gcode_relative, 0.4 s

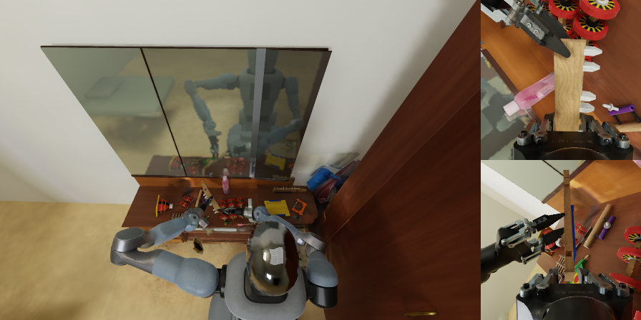R 479 242 123, 18 95 -27, 48 -32 -82, 29. L 551 312 149, 82 -21 -53, -29 65 -70, 39. Camera -124 76 1340, 66 2 -75, 3 -100 0

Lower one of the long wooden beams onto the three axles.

T1 G91 G1 X0.1 Y0.7 Z-0.5 A0.2 B0.1 C0.0 S0.0
T2 G91 G1 X0.0 Y-0.5 Z0.2 A0.0 B0.0 C0.0 S0.0
